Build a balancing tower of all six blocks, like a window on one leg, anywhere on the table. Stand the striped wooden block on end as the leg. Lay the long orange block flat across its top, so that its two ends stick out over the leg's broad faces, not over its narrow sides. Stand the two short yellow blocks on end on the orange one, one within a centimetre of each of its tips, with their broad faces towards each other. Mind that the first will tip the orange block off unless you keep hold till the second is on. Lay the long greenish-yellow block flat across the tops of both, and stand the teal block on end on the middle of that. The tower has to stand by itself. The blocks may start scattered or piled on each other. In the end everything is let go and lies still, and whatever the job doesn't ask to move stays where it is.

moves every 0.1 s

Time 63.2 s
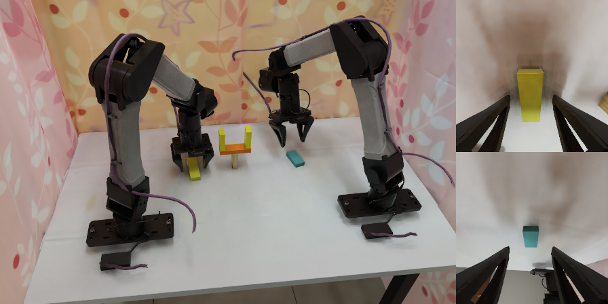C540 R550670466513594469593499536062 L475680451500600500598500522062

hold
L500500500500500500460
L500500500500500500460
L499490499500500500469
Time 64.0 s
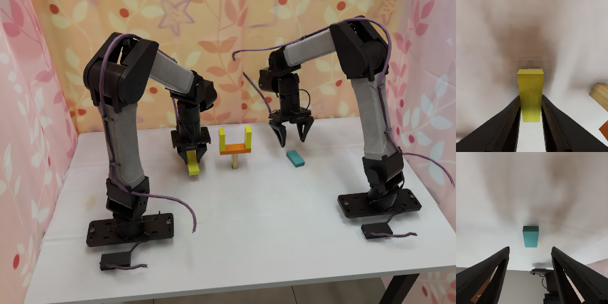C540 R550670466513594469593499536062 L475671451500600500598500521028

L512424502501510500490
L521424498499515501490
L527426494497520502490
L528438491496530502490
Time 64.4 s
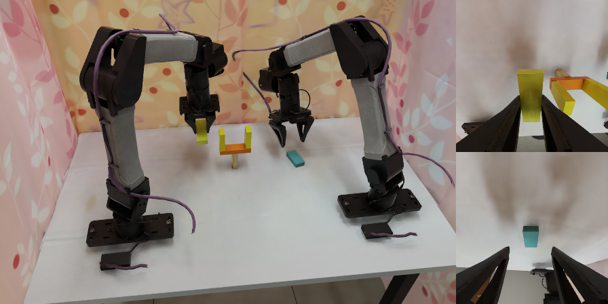C540 R550670466513594469593499536062 L484647456503600506600497507028

L524454490495537504490
L517475488494543505490
L515484489495546505490
L514490491497548503490
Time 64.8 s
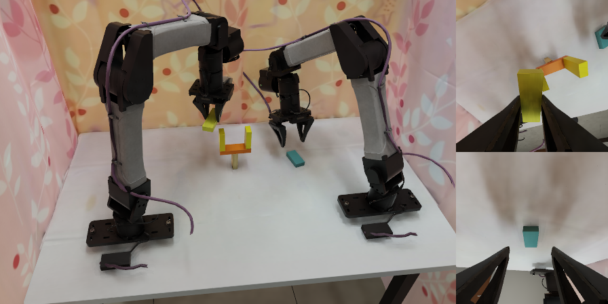C540 R550670466513594469593499536062 L491639455500600501595500468028

L515491495499550501490
L515492497499550500490
L516492499500549499490
L517493500500547499490
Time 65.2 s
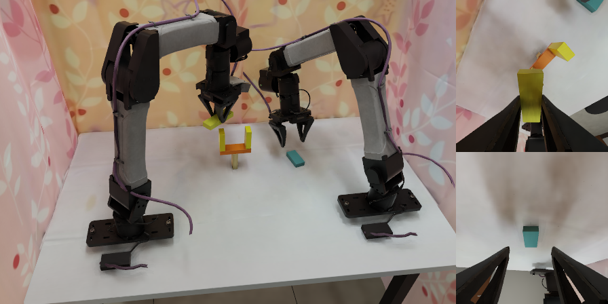C540 R550670466513594469593499536062 L495639455499600500571500429028

L517493499500545499490
L517494500500541499490
L516496499500537499490
L516498499500532499490
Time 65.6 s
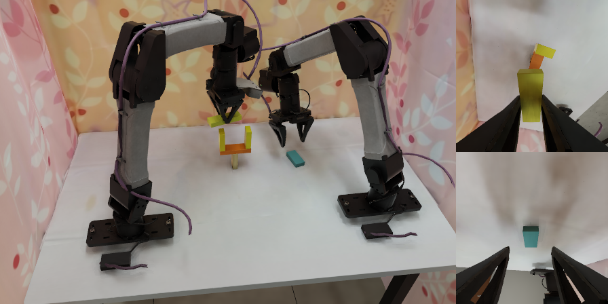C540 R550670466513594469593499536062 L500639455499600499540500408028

L516499499500529498490
L517502500500523498490
L518505501501519498490
L518505502501512497490
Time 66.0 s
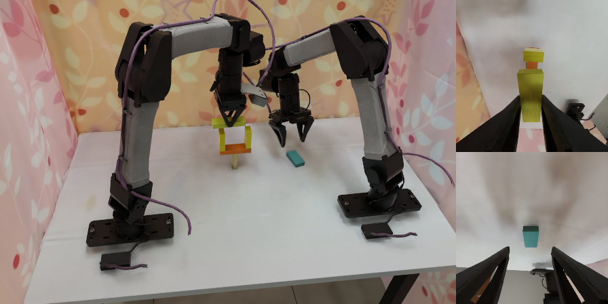C540 R550670466513594469593499536062 L503642455497600498520499402028

L517503503502508497490
L513500502501505497490
L510498501501503497490
L509496501501503497490
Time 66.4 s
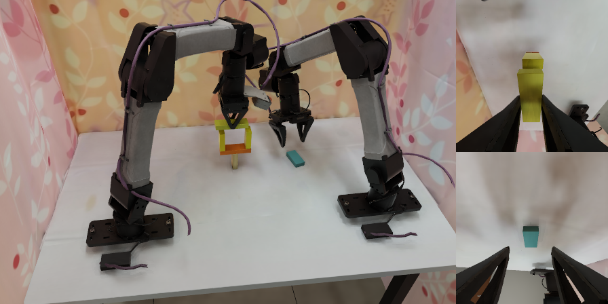C540 R550670466513594469593499536062 L504644455497600499516499401028

L508495500501502497490
L508496500501502497490
L508496500501502497490
L508496500501502497490
L506496500
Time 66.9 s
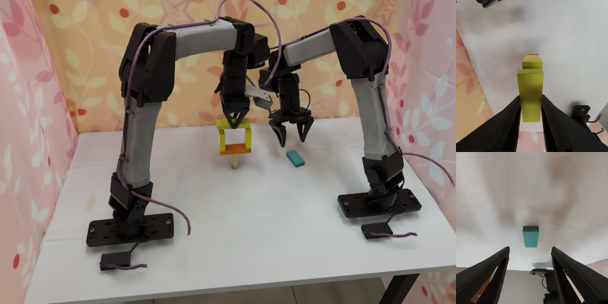C540 R550670466513594469593499536062 L505643455499600500514500401028

L504497500
L502498499
L501499499
hold
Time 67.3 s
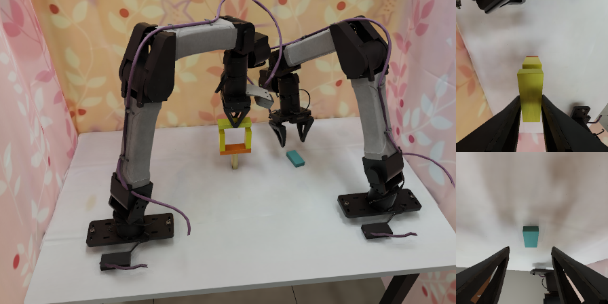C540 R550670466513594469593499536062 L506643455500600500514500401028

hold
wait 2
R500505498 L500501500
R501510496 L500502500
R503518494 L500505500
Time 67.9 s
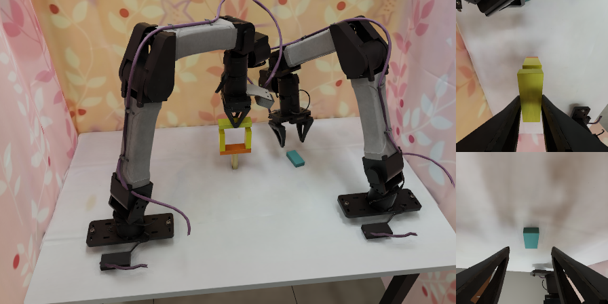C540 R549671466513594469593499536062 L507643456501600500514500401028

R505524491 L500507499
R505524491 L499509498
R503522493 L498511496
R502518495 L497511496
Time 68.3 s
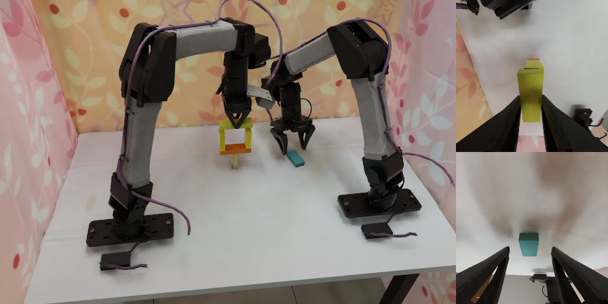C540 R551677464513594469593499536062 L507644456501600501514501401028

R501515495 L498510496
R501512495 L498508497
R502510495 L497507496
R502508494 L497506496
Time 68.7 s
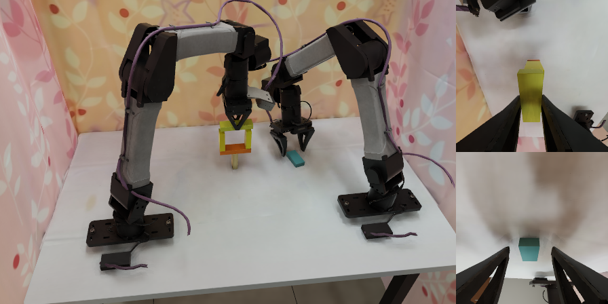C540 R551678465512595471593499536062 L507645456501600501514501401028

R503507494497501498500 L497506496
R503507493497501498500 L497505496
R503507493497501498500 L497505496
R503507493497500498500 L497504496
